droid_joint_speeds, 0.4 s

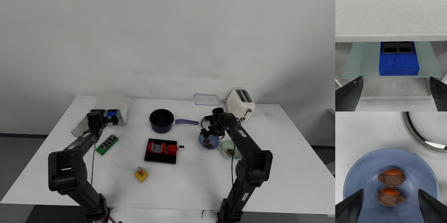R joints 4 104 91 -61 -2 -9, 405 -268 91, 24 6 -97, 23 -97 0, 62. L joints 13 95 60 8 6 3, 488 386 135, 88 9 -47, 10 -99 0, 76. Camera -80 8 824, 68 -1 -73, 3 -100 3

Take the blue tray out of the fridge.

[0.00, 0.00, 0.00, 0.00, 0.00, 0.00, 0.31, 0.01, -0.01, -0.02, 0.01, 0.05, 0.02, 0.14]
